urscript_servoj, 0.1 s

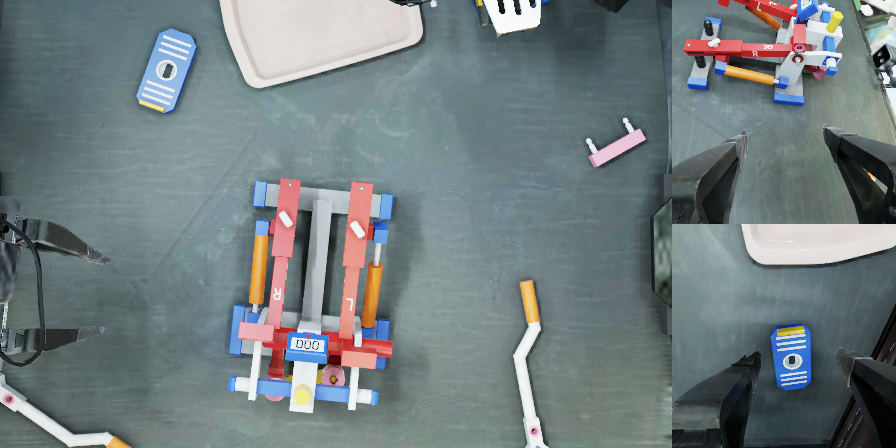R joints -44 15 9 -1 60 -53, 293 -163 82, 8 5 -100, 98 19 9, 58. L joints -9 -55 70 -2 20 -12, -40 225 160, -15 -81 -57, -98 3 21, 58. Camera 3 6 871, 3 -2 -100, 0 -100 2
servoj([-0.7653, 0.2619, 0.1657, -0.0169, 1.0409, -0.9268]) # right
rq_move(4) # right
servoj([-0.1495, -0.9612, 1.2218, -0.0425, 0.3460, -0.2101]) # left
rq_move(4) # left

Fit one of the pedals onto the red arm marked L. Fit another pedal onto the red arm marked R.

servoj([-0.8312, 0.2693, 0.1775, -0.0053, 1.0741, -1.0311]) # right
rq_move(0) # right
servoj([-0.2067, -1.0271, 1.2586, 0.1421, 0.3110, -0.3211]) # left
rq_move(1) # left
